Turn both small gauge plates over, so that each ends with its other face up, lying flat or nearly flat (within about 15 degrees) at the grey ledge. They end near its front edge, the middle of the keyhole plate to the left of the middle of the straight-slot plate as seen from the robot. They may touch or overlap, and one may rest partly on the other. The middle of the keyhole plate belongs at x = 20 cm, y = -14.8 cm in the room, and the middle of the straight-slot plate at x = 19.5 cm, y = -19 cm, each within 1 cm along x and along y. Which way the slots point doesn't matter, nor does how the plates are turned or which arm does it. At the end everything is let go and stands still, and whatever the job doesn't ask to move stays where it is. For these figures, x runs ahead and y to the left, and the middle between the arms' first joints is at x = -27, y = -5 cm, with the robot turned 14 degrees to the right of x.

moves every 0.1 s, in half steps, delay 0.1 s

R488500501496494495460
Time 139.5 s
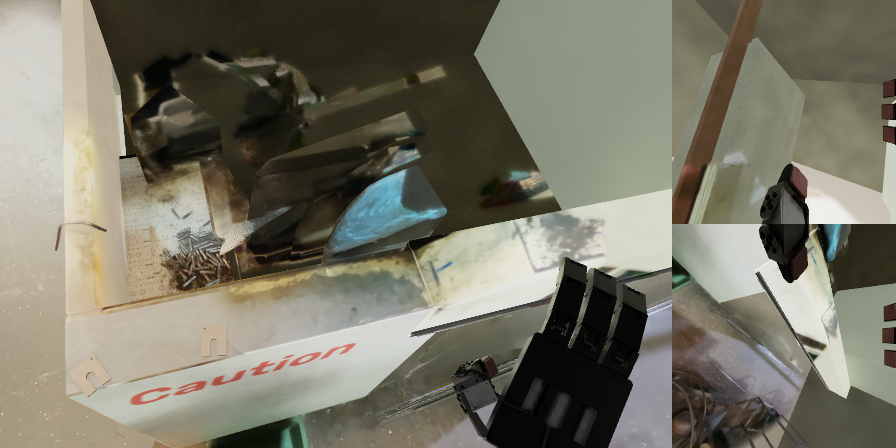C560 R582653286476533591597503525117e613649184 L349654222478561576518579442122e323621101

R476502499492488489460
R474502498490488488496
R479500501491490491495
R478500500493490492500
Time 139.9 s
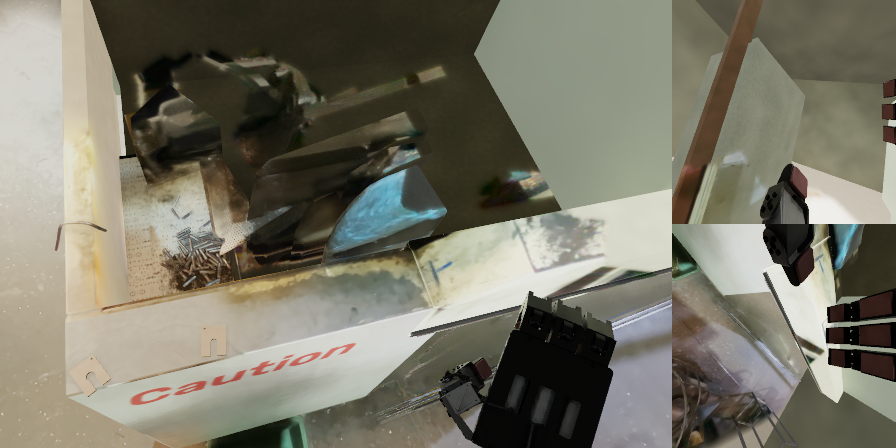C560 R577654286471542586594497533073e614649183 L349654222478561576518579442122e323621101

R476502499492488489500
R473502500492486489500
R478500500494490490500e494498486
R479500501494490490500e492498485
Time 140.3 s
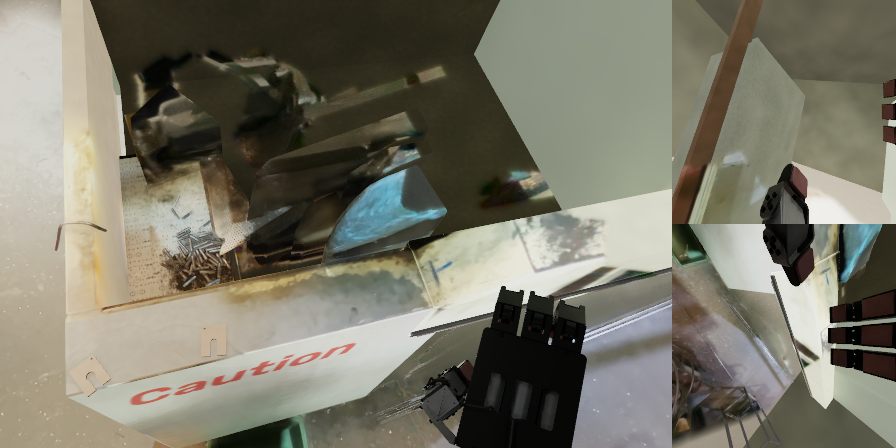C560 R572654286468549581590491542073e614649183 L349654222478561576518579442122e323621101

R476504499492488489500
R474502498493488487500
R480500499496490491500
R479500501496488491500
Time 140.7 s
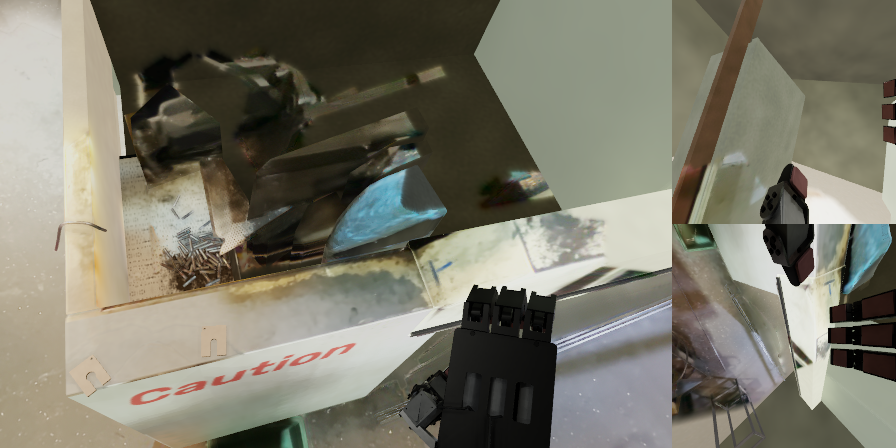C560 R567655285465556575585486550073e613649182 L349654222478561576518579442122e323621101

R475502501496486487500
R473502500496488487500e494498490
R479500498495490488500e491498487
R479502498496490491500
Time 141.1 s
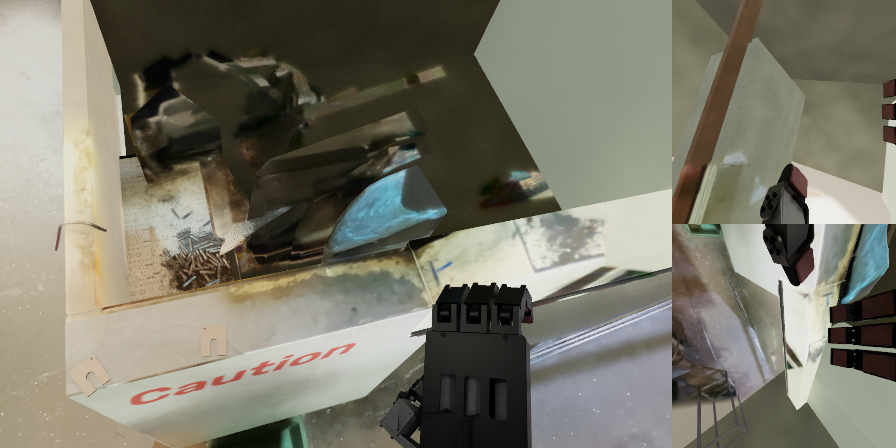C560 R561655285464563569578480559073e613649181 L349654222478561576518579442122e323621101

R475502501497486489500
R473502500496486487500
R479500501497490489500
R478500500498488490500
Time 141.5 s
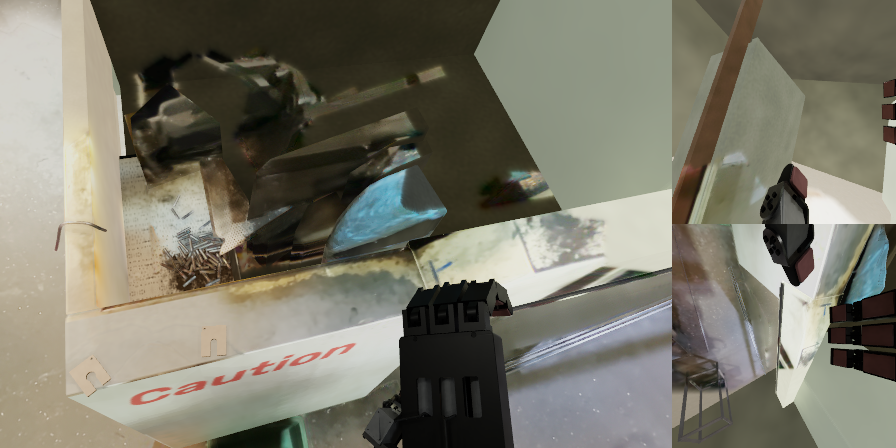C560 R556655285464568564570475567073e614649181 L349654222478561576518579442122e323621101

R476500499499486488500e500498491
R475502501497486487500e497498489
R480504499497490489500
R478500500500490491500
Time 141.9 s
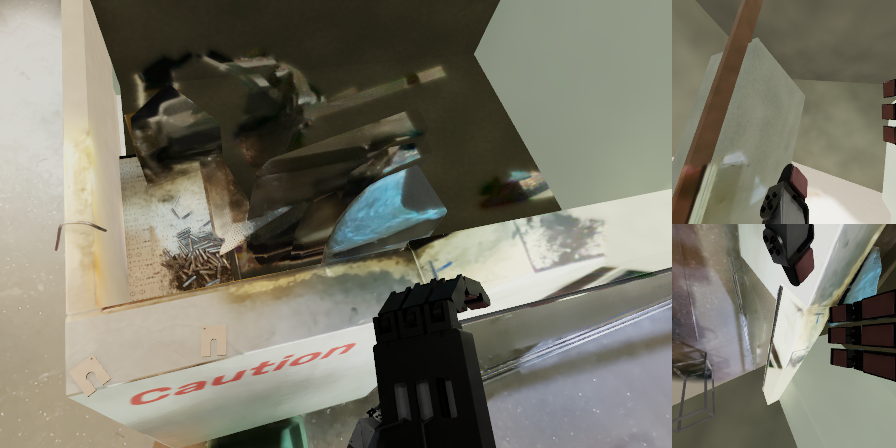C560 R551656285465573559561470574073e614649181 L349654222478561576518579442122e323621101

R473500500499486488500
R473502500500486487500
R479500501501488489500
R478502500499488488500
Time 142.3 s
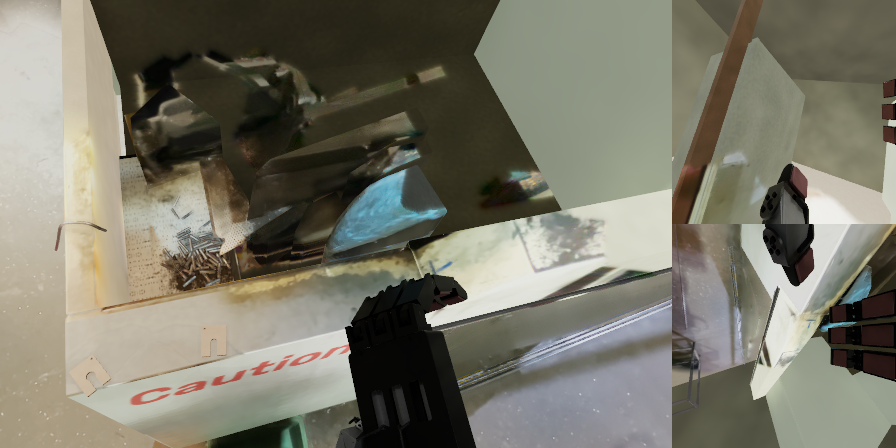C560 R545656285466576555549465579073e615649183 L349654222478561576518579442122e323621101

R475502501501486489500e499500497
R473502500501486489500e502500496
R480502499499490488500
R478500500501488489500
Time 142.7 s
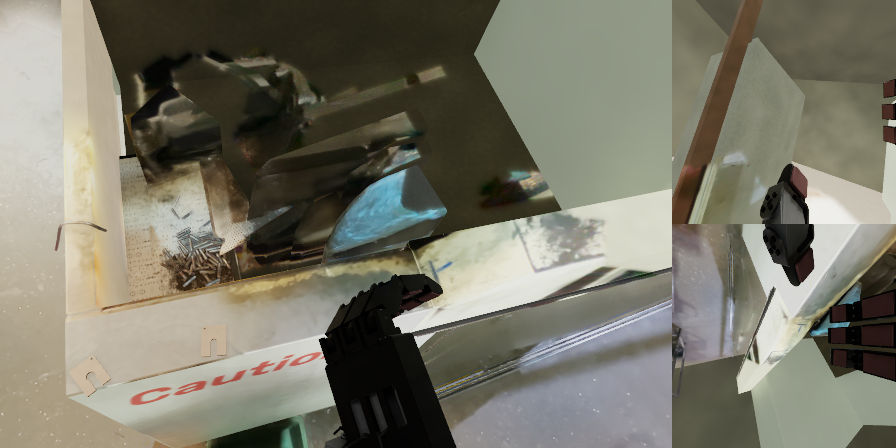C560 R540656285468579552538460584073e615649184 L349654222478561576518579442122e323621101

R473502500503486490500
R473502500504486488500
R478500500501488489500
R478502500501486489500
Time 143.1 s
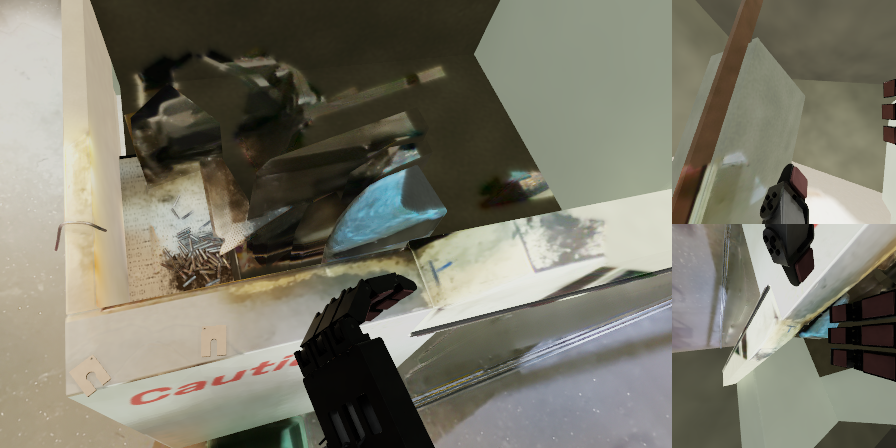C560 R534657284469581550525457586073e617649188 L349654222478561576518579442122e323621101

R475502501504486488500e506500510
R475500501504486488500e503500508
R476502499502488492500
R477502502504488493500
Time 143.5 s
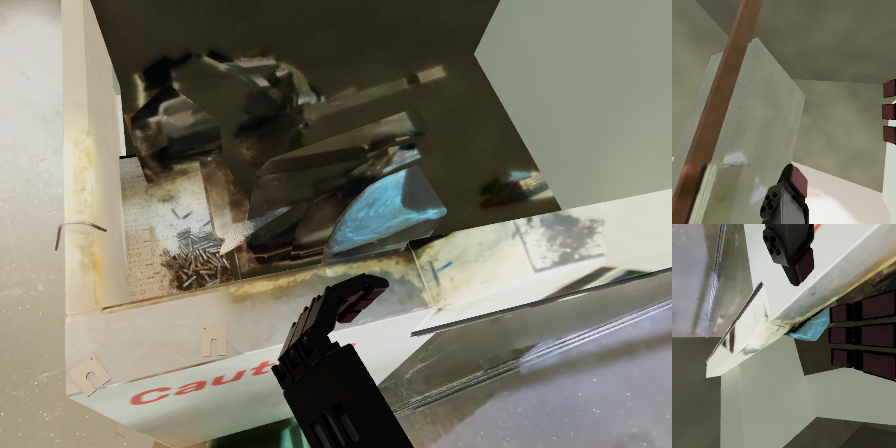C560 R529657284471582549512453587073e618649192 L349654222478561576518579442122e323621101

R475502501505486489500
R475502501505486489500
R475500501505486491500
R475500501505486491500
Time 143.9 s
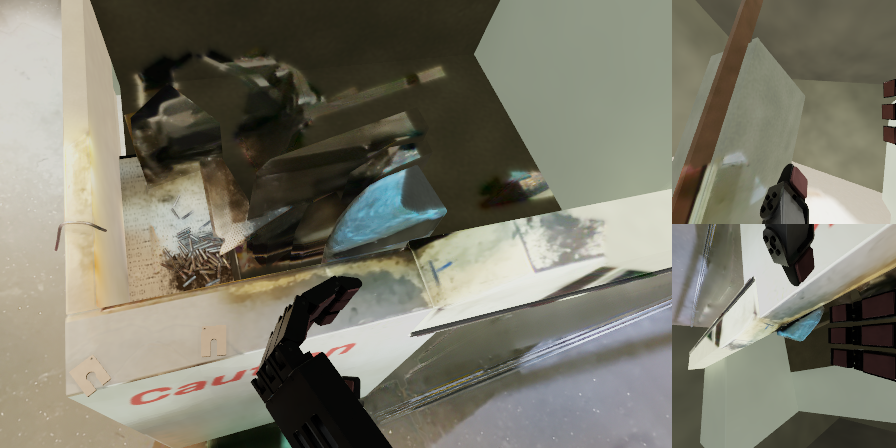C560 R523657284472583549499449586073e620649199 L349654222478561576518579442122e323621101

R475502501505486489500
R475502501505486489500
R473502500506486492500e503498524
R473500500506486492500e502498521
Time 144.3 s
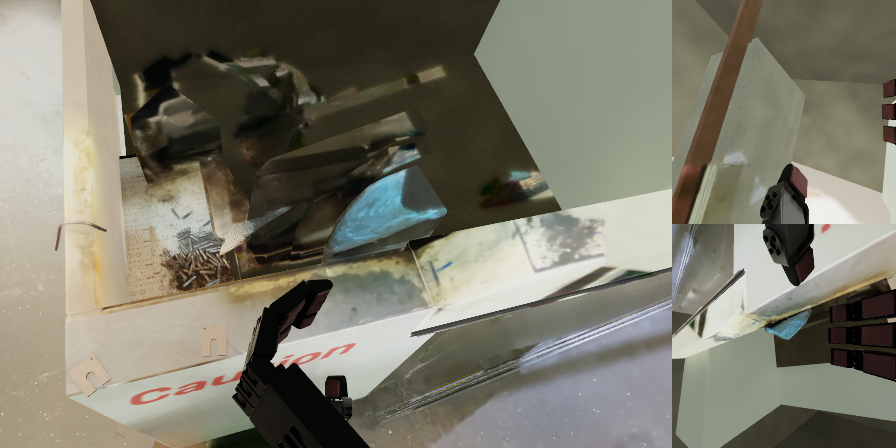C560 R517658284472583549485446583073e621648206 L349654222478561576518579442122e323621101

R475502501505486491500
R475502501506486492500
R475502501508486493500
R484500501505492496500
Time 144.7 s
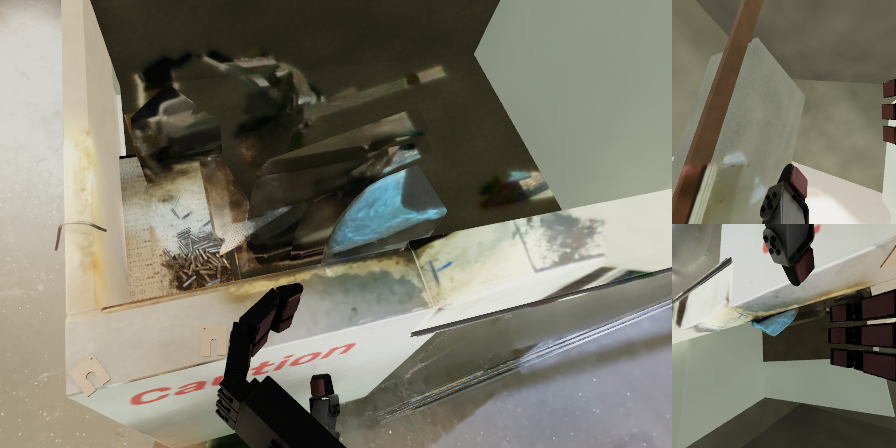C560 R511658284472582550473443578073e622648213 L349654222478561576518579442122e323621101

R486500502504494497500
R479502501505490496500
R479502501505490494500
R482500500505490496500e501498512
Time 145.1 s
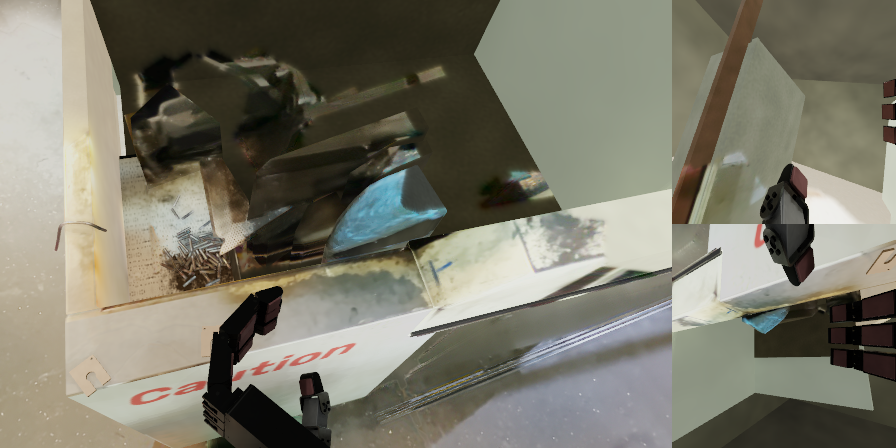C560 R507658284472581551466442574073e622647217 L349654222478561576518579442122e323621101

R485500499505492496500e502498505
R488502501504494497500
R490500502504494497500
R492502503504496497500
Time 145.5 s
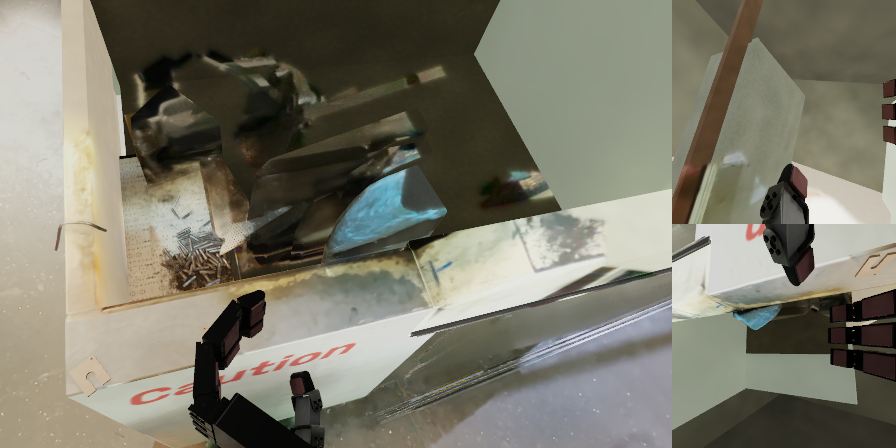C560 R504658284471580552461441570073e622646220 L349654222478561576518579442122e323621101

R489502499504496497500e498500499
R489500499502494496500
R491500500501494498500
R493500501e500502496
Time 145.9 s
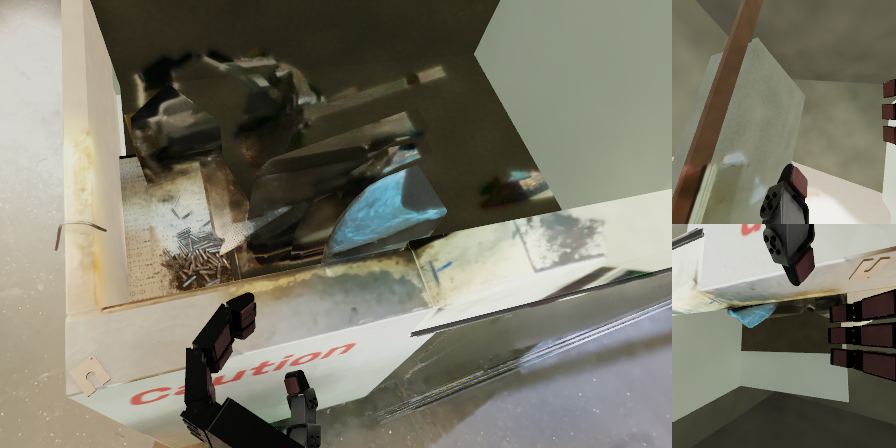C560 R502659284470580552457440567073e622646222 L349654222478561576518579442122e323621101

R493502501503498499500e498504490
R493502501503496499500
R494500499
R496500500
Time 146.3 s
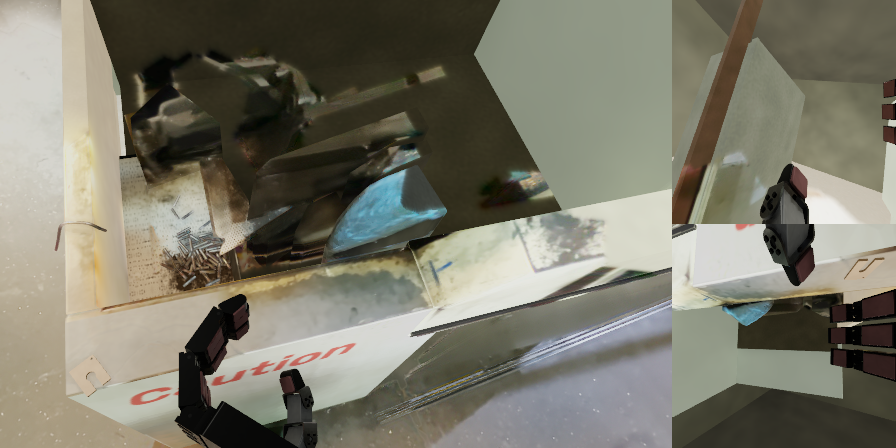C560 R501659284469579553455439565073e622645223 L349654222478561576518579442122e323621101

R496500500501496498500
R496500500
R495500502e498504490
R496500500503498499500e497504487
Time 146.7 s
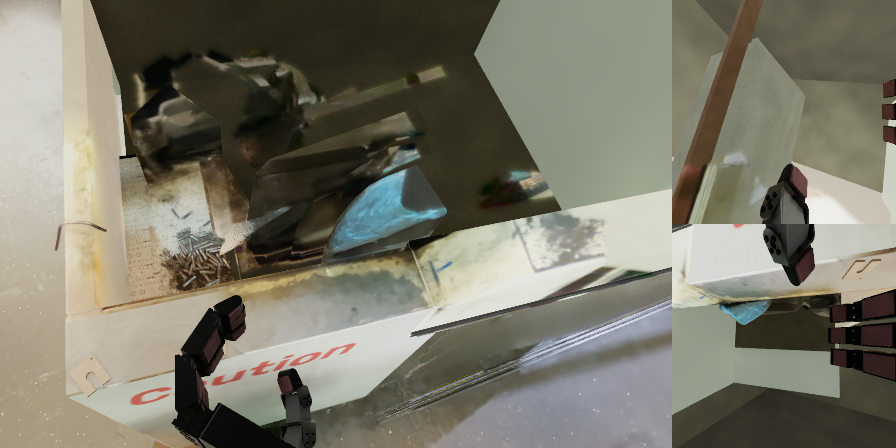C560 R499659284469579553453439564073e622645224 L349654222478561576518579442122e323621101

R496502500
R496502500501498498500
R496500500
R497500501502498501500
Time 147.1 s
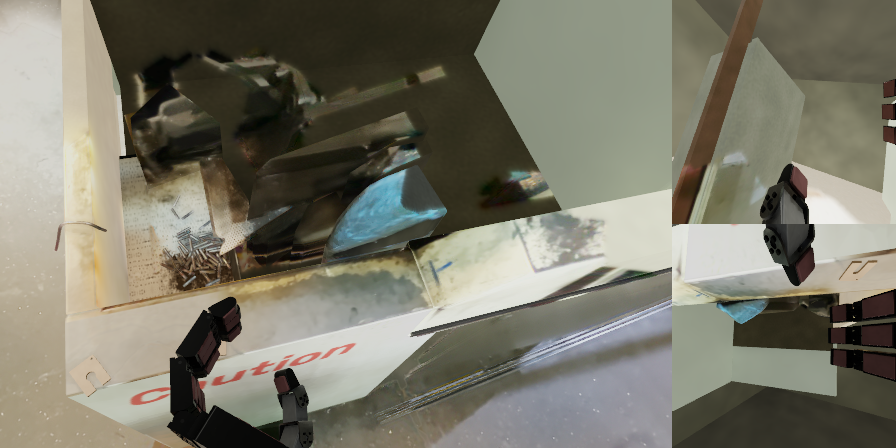C560 R499659284469579553452439563073e622645224 L349654222478561576518579442122e323621101

R496500500503496499500
R496500500
Re499502493
Re501504489
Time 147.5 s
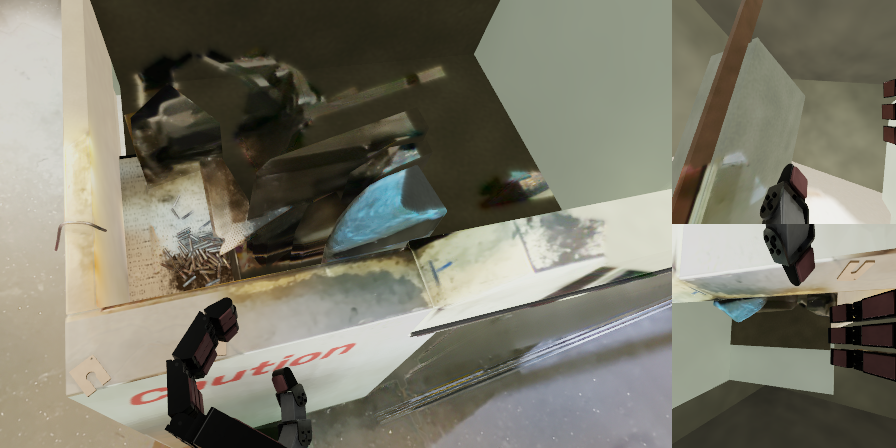C560 R498659284469578554450438561073e622645225 L349654222478561576518579442122e323621101

hold
hold
hold
hold
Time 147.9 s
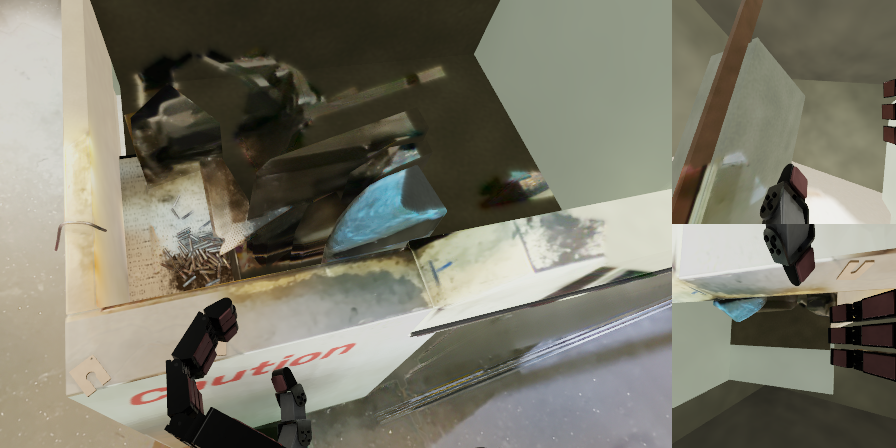C560 R498659284468578553451438561073e621645224 L349654222478561576518579442122e323621101

hold
R496510507
R495520513
R495520513
R496518512
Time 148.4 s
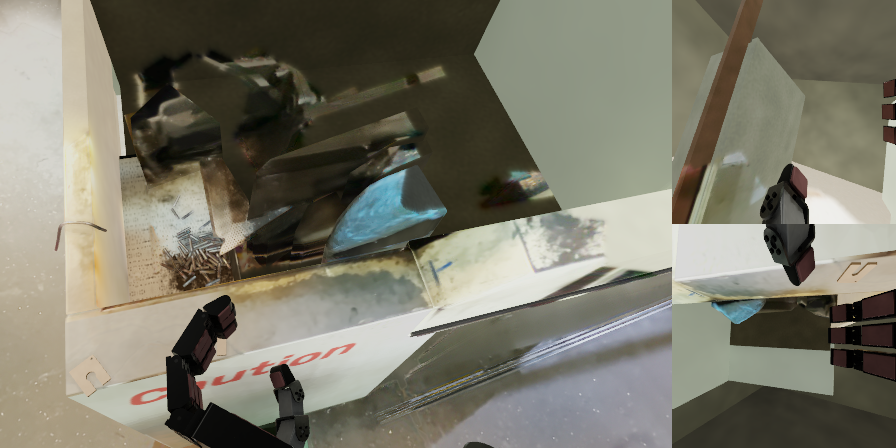C560 R497662286468578554451438561073e621646224 L349654222478561576518579442122e323621101

R496516512
R495514509
R496512507
R496512507
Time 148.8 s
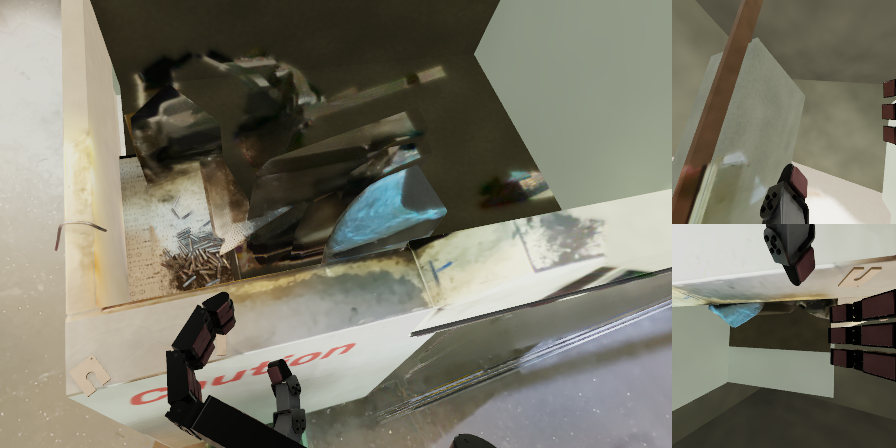C560 R496665288468578554451438561073e619646224 L349654222478561576518579442122e323621101

R496510507
R498508508
R499508506
R497508505
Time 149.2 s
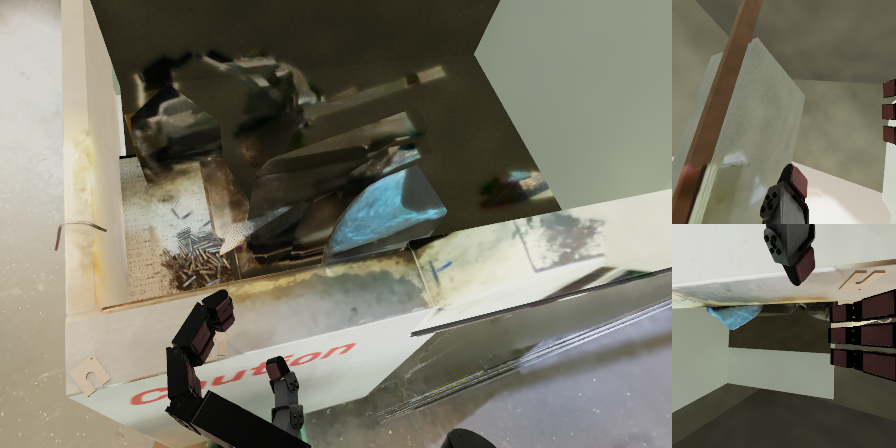C560 R495667290468578554451438561073e619646224 L349654222478561576518579442122e323621101

R497506505
R498504504
R499506502
R499506502
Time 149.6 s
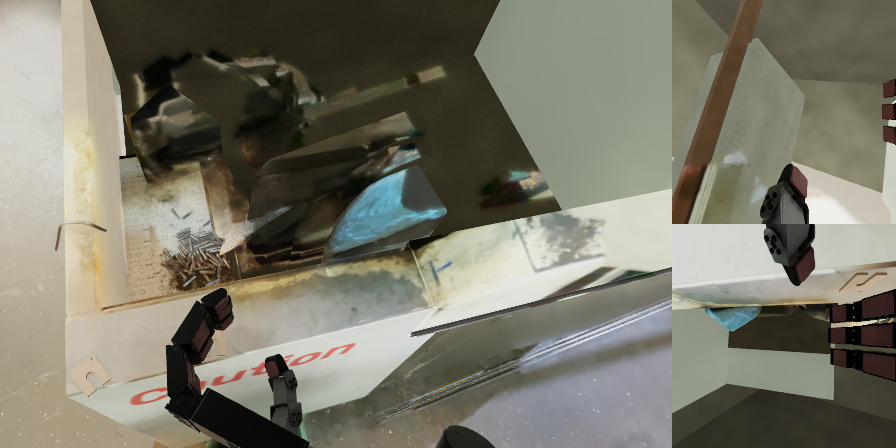C560 R495669290468578554451438561073e618646223 L349654222478561576518579442122e323621101

R501506503
R502506501
R500504500
R499504502
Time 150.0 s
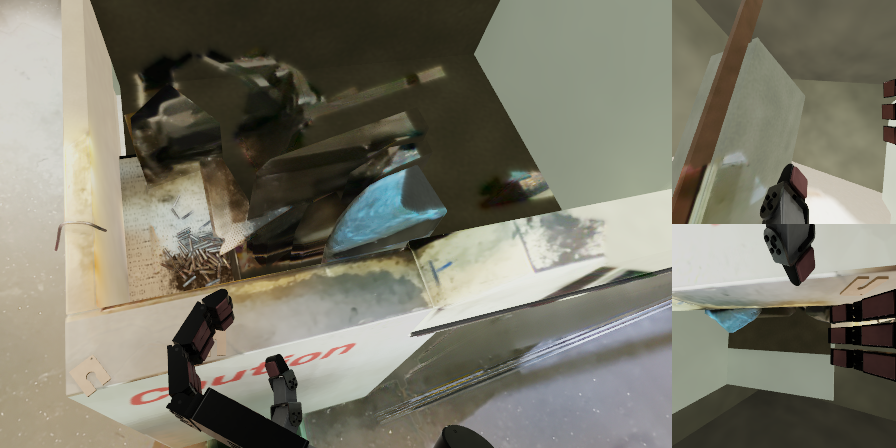C560 R495670291468578553451438561073e618646223 L349654222478561576518579442122e323621101

R499504502
R500504500
R500506500
R499506502
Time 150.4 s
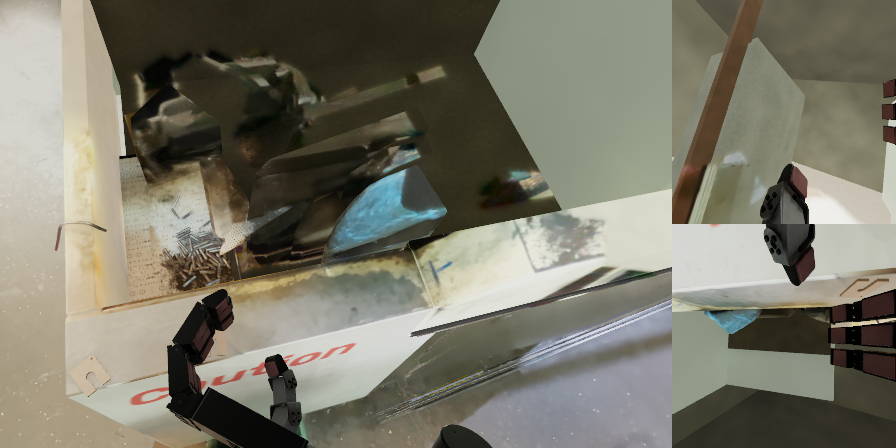C560 R495671291468578554451438561073e617647222 L349654222478561576518579442122e323621101

R499504502
R500504500
R500504500
R499504502
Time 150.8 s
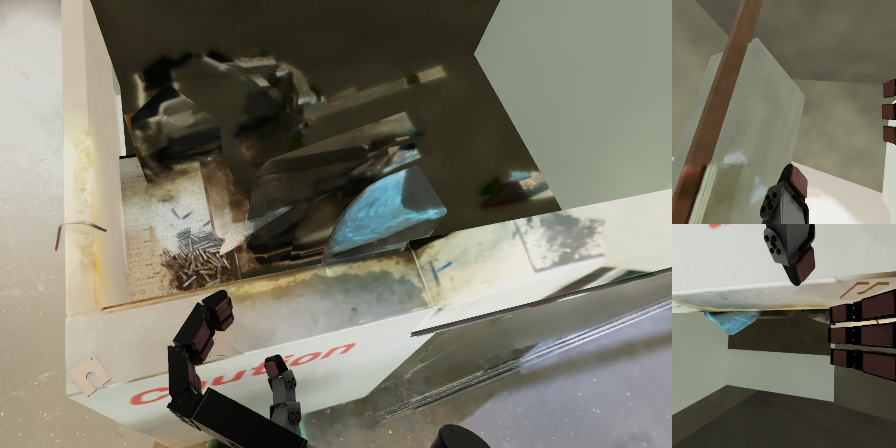C560 R495672291468578554451438561073e617647222 L349654222478561576518579442122e323621101

hold
hold
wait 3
R500502500
R500504500
